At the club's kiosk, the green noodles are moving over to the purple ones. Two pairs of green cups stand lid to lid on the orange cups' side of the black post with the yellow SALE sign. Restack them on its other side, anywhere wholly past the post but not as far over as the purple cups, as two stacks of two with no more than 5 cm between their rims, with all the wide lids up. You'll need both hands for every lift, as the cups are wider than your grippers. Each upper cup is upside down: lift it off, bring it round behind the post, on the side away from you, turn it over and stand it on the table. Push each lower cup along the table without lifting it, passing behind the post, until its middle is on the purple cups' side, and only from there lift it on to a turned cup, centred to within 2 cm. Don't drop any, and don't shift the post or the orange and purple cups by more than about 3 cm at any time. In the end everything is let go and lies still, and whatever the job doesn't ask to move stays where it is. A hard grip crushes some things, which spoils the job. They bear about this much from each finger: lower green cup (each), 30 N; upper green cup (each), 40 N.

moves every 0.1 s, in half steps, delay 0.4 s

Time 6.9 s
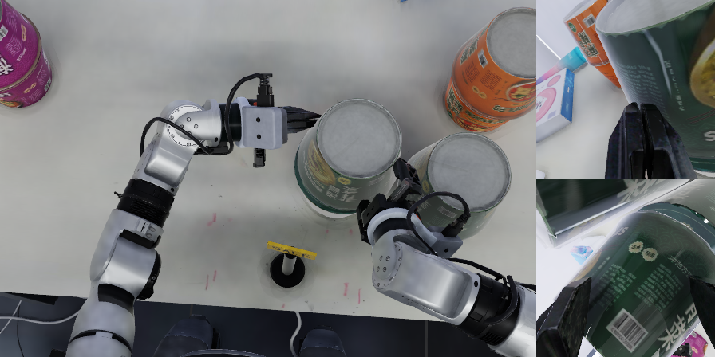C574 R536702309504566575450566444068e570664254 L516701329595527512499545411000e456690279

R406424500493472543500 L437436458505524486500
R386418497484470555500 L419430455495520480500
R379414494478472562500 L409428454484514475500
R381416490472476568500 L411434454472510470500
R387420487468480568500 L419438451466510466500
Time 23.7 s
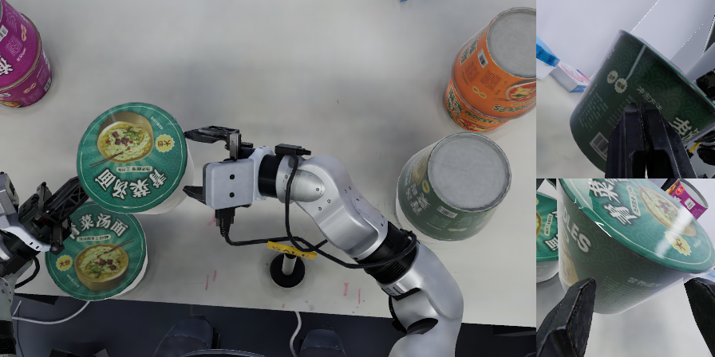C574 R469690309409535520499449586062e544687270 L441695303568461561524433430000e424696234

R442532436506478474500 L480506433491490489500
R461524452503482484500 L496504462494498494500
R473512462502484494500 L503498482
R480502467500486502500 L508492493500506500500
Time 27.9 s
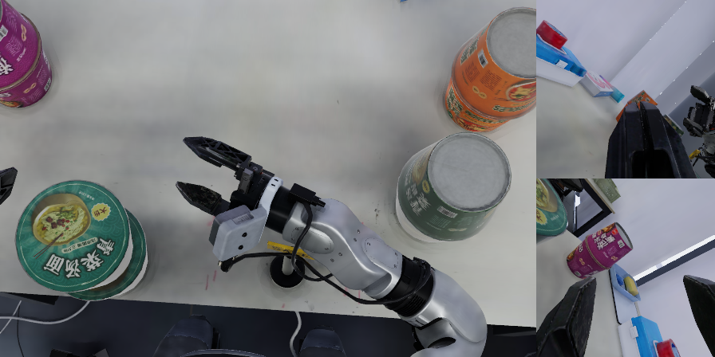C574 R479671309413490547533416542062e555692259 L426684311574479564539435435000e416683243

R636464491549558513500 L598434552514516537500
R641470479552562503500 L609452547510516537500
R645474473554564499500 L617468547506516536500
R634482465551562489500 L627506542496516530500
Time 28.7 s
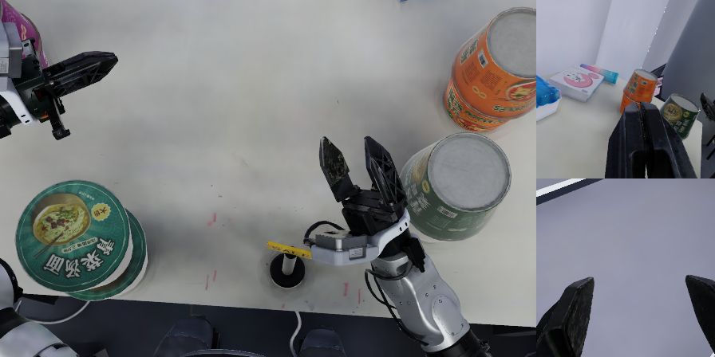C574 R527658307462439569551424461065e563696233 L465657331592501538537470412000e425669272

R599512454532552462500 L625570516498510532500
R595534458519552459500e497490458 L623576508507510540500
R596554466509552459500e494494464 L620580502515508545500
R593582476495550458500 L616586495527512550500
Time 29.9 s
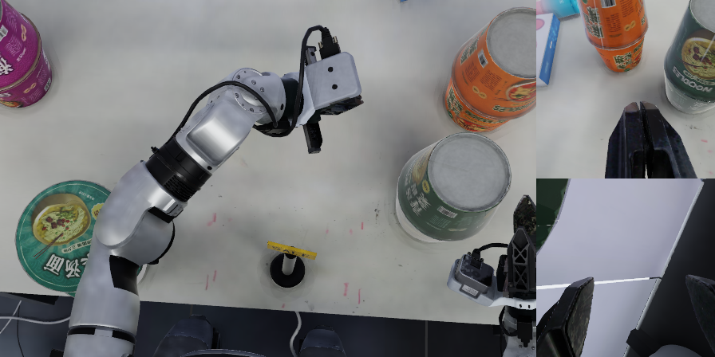C574 R575681293477441577455436438065e564693219 L533693329578558521511521403000e466669286

R496570502469494482500 L533534478541530511500
R496544498479496489500 L515520491522516505500
R498528494486498495500 L506510498510506501500
R501516492492500497500 L498504504
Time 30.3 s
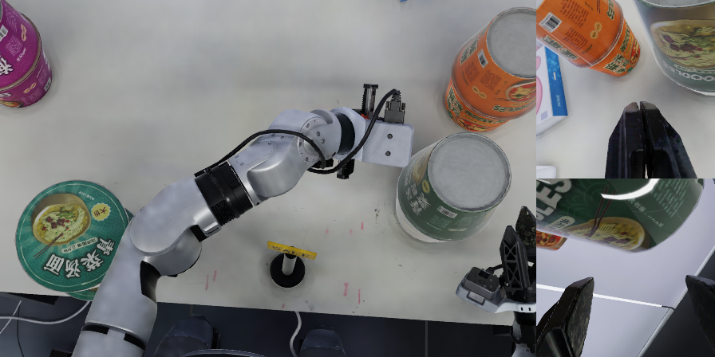C574 R577696295473459587445433451065e564693222 L542702324574562526486552416000e473672284

R501514492492500497500 L498502504
R501514492494500496500 L498502504
R501514492494500496500 L498502504
R504510494 L498502504
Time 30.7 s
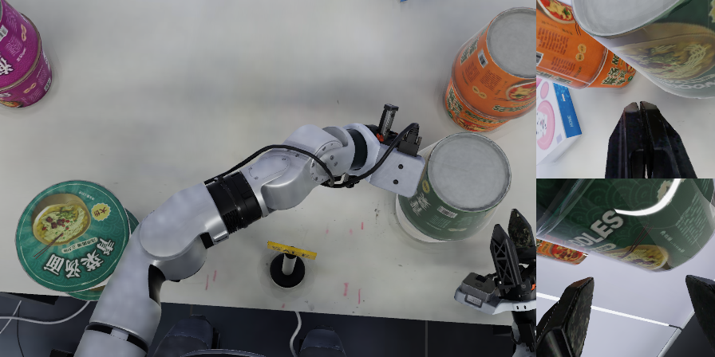C574 R576701296469467589442432455065e565693223 L546705322574561526475562426000e474673283

R502506496
R502504498
hold
hold
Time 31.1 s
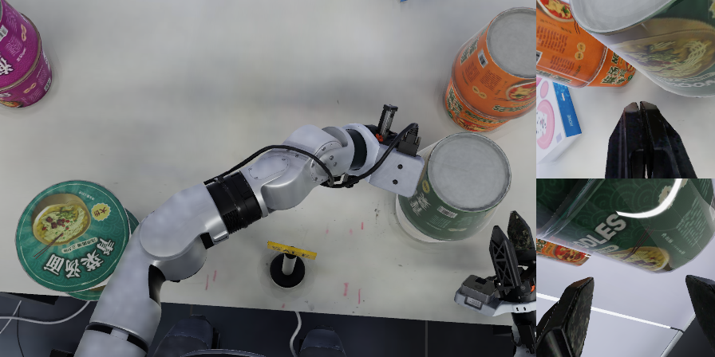C574 R576703295469470590442431457065e565693223 L545705322574561527475562426000e474674283

hold
hold
R506494494 L496496504514508505500
R509492489502500498500 L493492508529518512500
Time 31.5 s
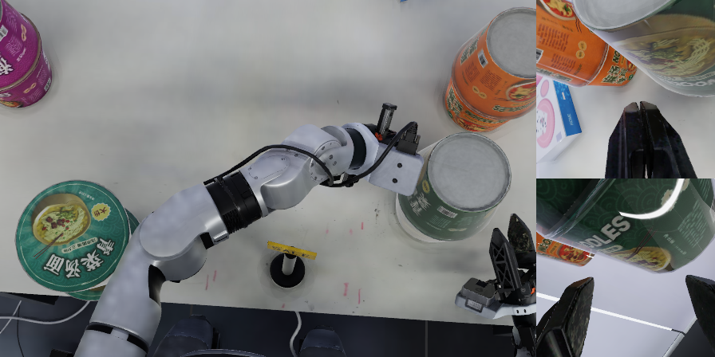C574 R576703295469470590441431457065e565692223 L545705322574561527476562426000e474674283

R502498496498496496500 L498500502543530517500
R492504507494492494500 L509506491551538519500
R483510515490490493500 L515512485547536515500
R477516520488490495500 L517512483541532511500
R479510519490492495500 L519504481534528506500
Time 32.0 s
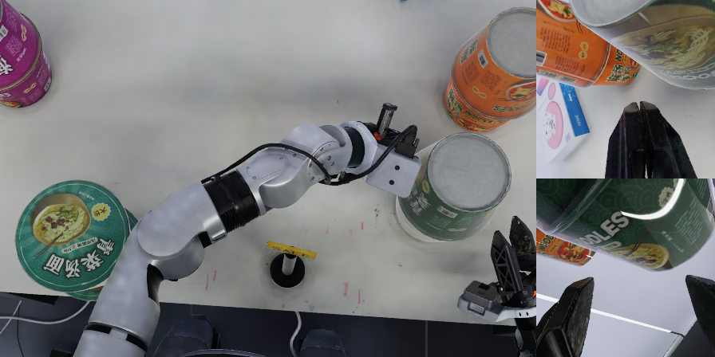C574 R577703294468471590441432457065e566692223 L545705323574561528467570436000e474673283

R479504519492492495500 L519500483532526504500
R479498515494492496500 L522494475524524500500
R475494516498492500500 L528490464516522497500
R469490516502490502500 L537488446506522496500
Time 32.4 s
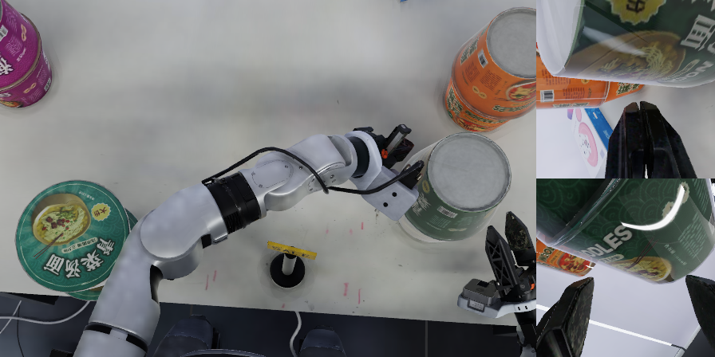C574 R574704297462478590440432458065e566691224 L548707320576559528452580463000e474673283

R459486515504486502500 L551484423497528492500
R463478512504484502500 L551476423505536490500
R469470510504484502500 L549468423515544489500
R470456506506484504500 L543456423525552486500
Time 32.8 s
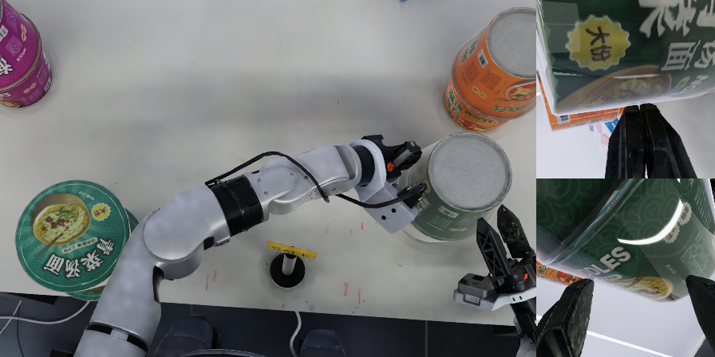C574 R572704299459481589440432458065e567690225 L550706319578556529449583476000e474673283

R472446504508484507500 L537452423529556488500
R476448506510488507500 L539464421517548491500
R480460507510490505500 L539482421506538494500
R482470507510492505500 L539494421496532496500
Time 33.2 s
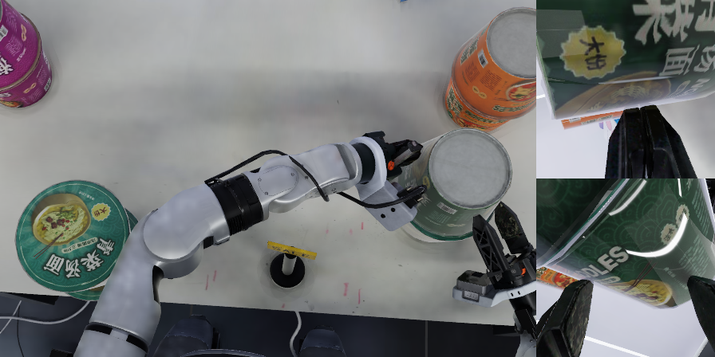C574 R570703300457485589439433459066e568689224 L550703320580552530449585487000e474672284

R482472507510492505500 L539496421496530496500
R482472507510492505500 L539496421494530496500
R482472507510492505500 L539496421494530496500
R482472507510492505500 L539496421494530496500
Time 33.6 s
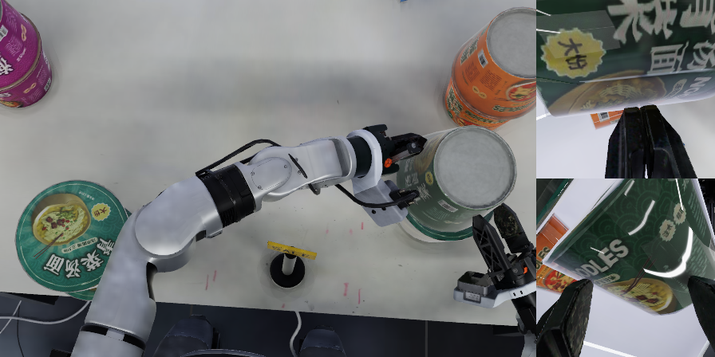C574 R569701300455485588440432458066e569687223 L550699320583548529450586500000e473670284

R482472507510492505500 L539496421494530496500
R472464508508488507500 L525488422502538498500
R464454508507486512500 L511480423508546499500
R433448514498478524500 L473472424504556504500
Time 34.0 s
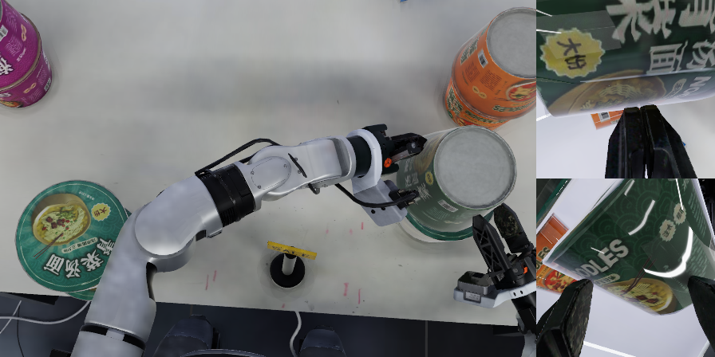C574 R569701300455485588440432458066e569687223 L550699320583548528450586501000e472670285

R409448518490472535500 L443472427499558508500
R383454522477468544500 L417474427479548509500
R373460520467466548500 L409478432464536508500
R369470516457466549500 L416478435448518499500
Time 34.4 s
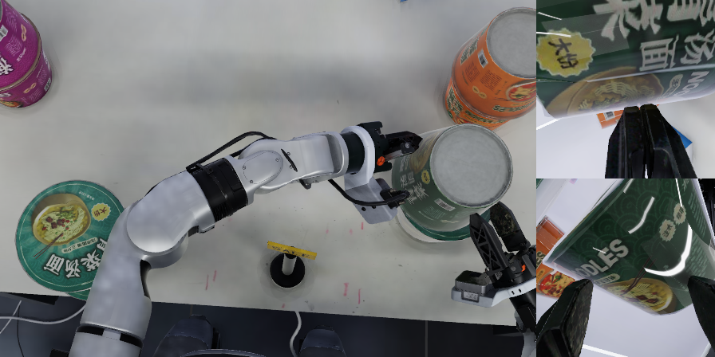C574 R566698300453485587445428458066e569686222 L546697320584549523448585510000e467668286

R368478510451466547500 L426480443439506492500
R380484506449470543500 L443484450435494486500
R386488503447470544500 L455484459435486484500
R396490499447472542500 L470486466435482484500
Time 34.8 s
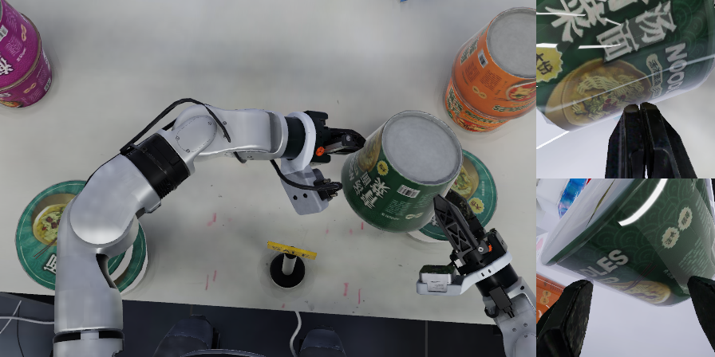C574 R549695305445491583468410469066e570684223 L524696318580560508440580504000e454665286

R399492494446472540500 L478488471435478484500
R405492490448474537500 L486492475435476484500
R409488490448474537500 L488492477437474484500
R415488489448474537500 L495494478437476486500
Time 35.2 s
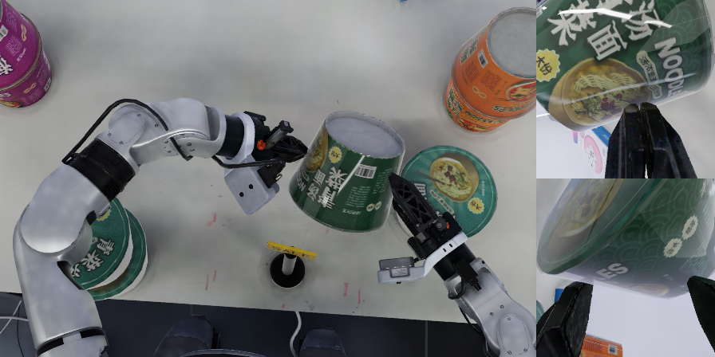C574 R536698309440509580487401501066e571683227 L509698316580560499443575466000e443667284

R417486489448474539500 L497496478437476488500
R421486489448476539500 L501498480435476488500
R421484489449476541500 L501498480435476490500
R423484491449478541500 L501500480435476490500
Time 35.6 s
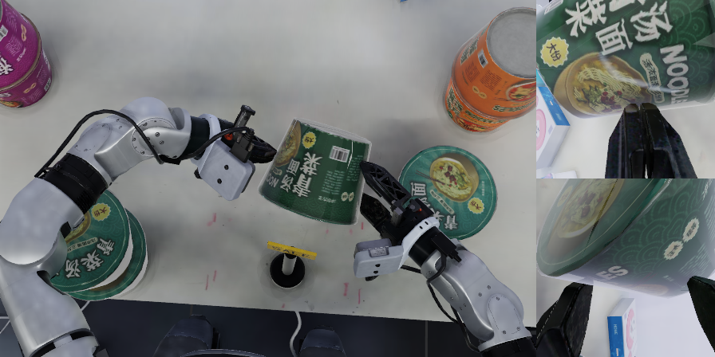C574 R528703310435527571500407536066e571683233 L500701317581558497457557430000e437668281

R423484491449478543500 L499500480435478492500
R423484491447478542500 L496502476433478494500
R423484491447478542500 L496504474431480494500
R423484489445480542500 L494506472432480496500
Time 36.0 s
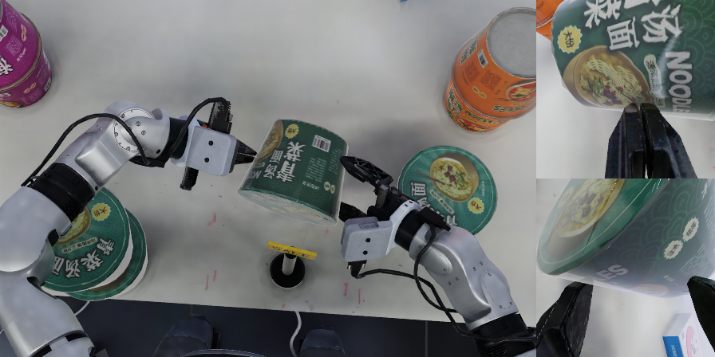C574 R521708311427540556511426567066e570684240 L494705317582557496476527407000e434669279

R423486489443480542500 L492506472432480498500
R423484489442482538500 L492506470432480500500
R425484489440482536500 L490506469432480502500
R425486487440482534500 L490508467434480504500
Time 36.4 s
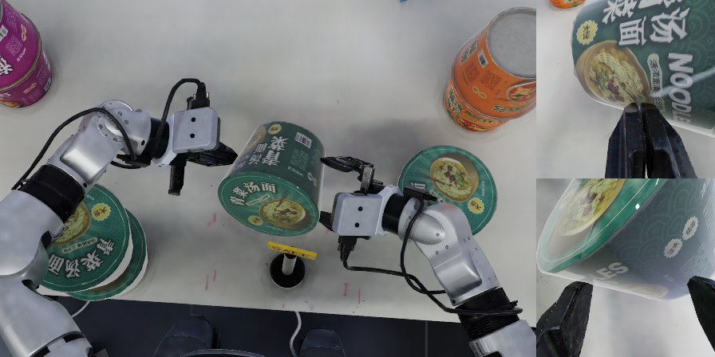C574 R514713309419545536517459590066e567686247 L487709317582557492498490400000e433669279

R425488487438484532500 L490508469436480506500
R423490487438486526500 L488510469439480512500
R423490485437486522500 L486512469441480516500
R421496483439486516500 L486518469447482523500
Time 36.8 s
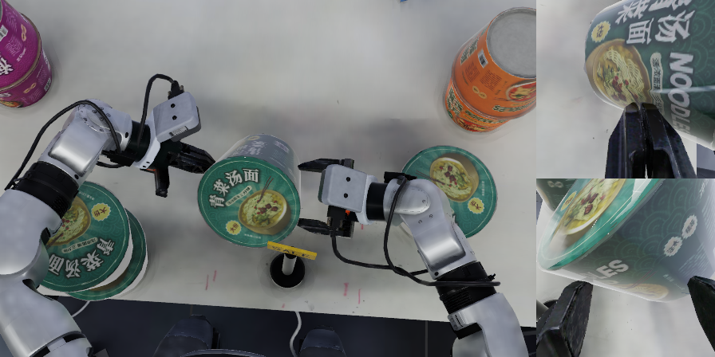C574 R506717307411543514516500599066e561688255 L480713315579560488519456412000e434668279

R421500483441488512500 L486524469452484527500
R427502485452488505500 L494526472464490526500
R435502488466490502500 L502524476473494522500
R449492493484492505500 L519506481484500505500
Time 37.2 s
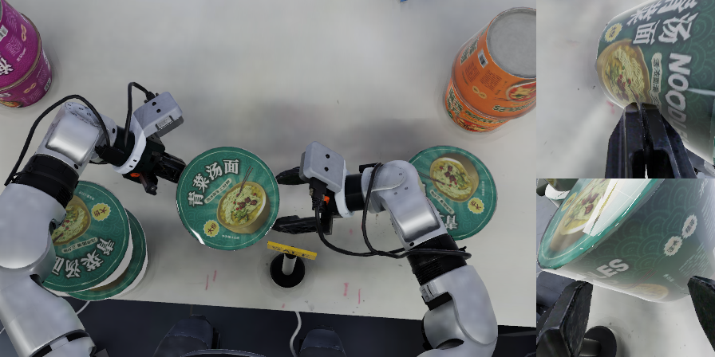C574 R498721304408538495512541590066e553689263 L472718312571568483544438435000e436668281

R460482499499492508500 L529492486492504495500
R466474502507492510500 L535484488493506486500
R468472504507492510500 L537482490495506484500
R468472504509492509500 L537482490495506484500
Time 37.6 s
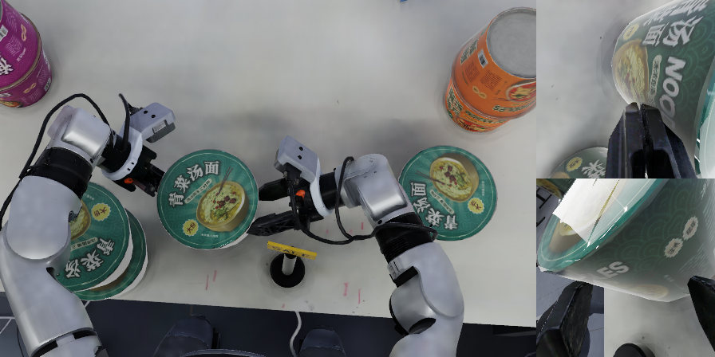C574 R492726301409538483512564576066e546689268 L466725310557579478562441449000e440669283

R468472504509494509500 L537480490495506484500
R468472504509494509500 L537480490493506482500
R468472504511494511500 L537480490493506482500
R468472504509494511500 L537480490493506482500
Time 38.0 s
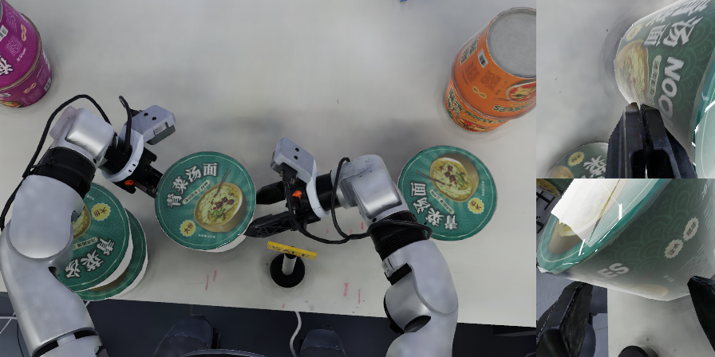C574 R492726301409538482512565575066e545689269 L465725310556580478563442448000e440669283

R468472504509492511500 L537482490495508482500
R468470504509494511500 L537482490495508484500
R468472506511494511500 L537482490495508484500
R468470504511492511500 L535482488493506484500
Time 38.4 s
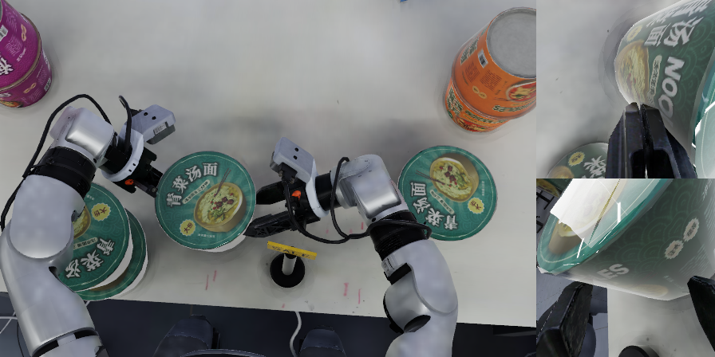C574 R492726300409538482512565575066e545689269 L465725310556580478563442449000e440669283

R468470504511492511500 L535482488493506484500
R468470506511494511500 L535482488493506484500
R464484508508494505500 L536488492495506488500
R461496513506494502500 L534494494496504494500
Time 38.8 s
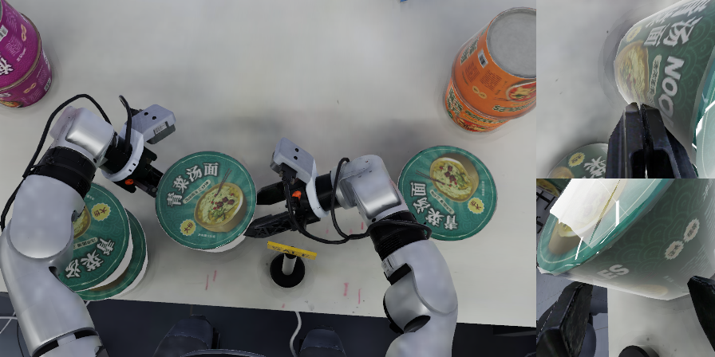C574 R492726300409538482512565575066e544689269 L466725310556580478563442449000e440669283

R461506515506494498500 L536506498498502498500
R465512514508492495500 L542510495498502496500
R471508512514494495500 L546510493495502490500
R473504512516496495500 L545508489493502488500
R473492512516496499500 L545502485491502485500
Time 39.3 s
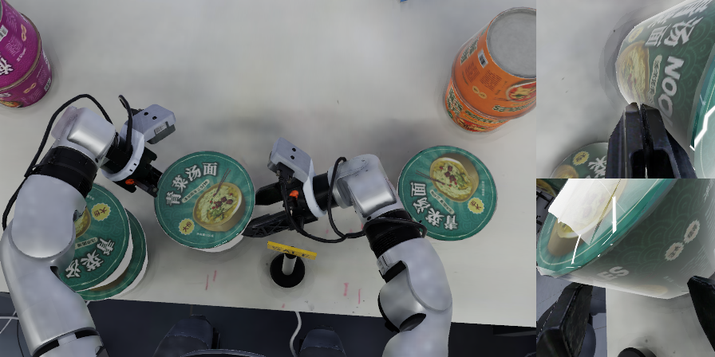C574 R491729301410540481513566574066e542689270 L464727311552583480567446449000e441669283

R471486510514496503500 L543496483491504483500
R482490507510498501500 L521496489495502488500
R494496506508498497500 L500496498498498496500
R498492506504498498500 L496494500500498498500
